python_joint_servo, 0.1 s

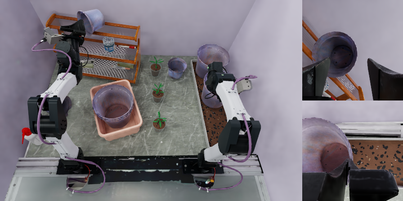R joints -2 86 74 -62 53 79, 301 -429 190, 14 -80 -58, -99 -7 -15, 2. L joints -1 100 75 42 -10 -58, 553 300 383, 94 17 30, -18 -50 85, 71. Camera -179 -3 950, 51 -4 -86, -1 -100 4
right.servo_j([-0.028, 1.498, 1.295, -1.078, 0.930, 1.386])
right.gripper.move(0.002)
left.servo_j([-0.020, 1.744, 1.310, 0.741, -0.178, -1.017])
left.gripper.move(0.071)

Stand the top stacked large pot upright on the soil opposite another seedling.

right.servo_j([-0.029, 1.481, 1.253, -1.025, 0.932, 1.378])
right.gripper.move(0.000)
left.servo_j([-0.048, 1.883, 1.533, 0.642, -0.179, -1.019])
left.gripper.move(0.070)
